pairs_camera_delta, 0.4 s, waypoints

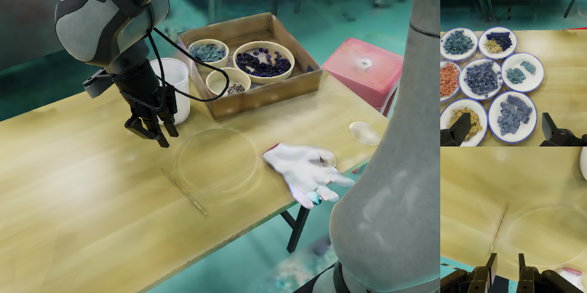R -110 -20 774, 34 75 57, 48 -66 58, 30. L -517 86 313, -25 25 94, 85 -40 34, 88. Camera 702, 1 -65 -76

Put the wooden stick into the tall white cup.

R: position x=+10 y=+74 z=+38 rotation rx=+5.8 ry=+5.9 rz=+16.5
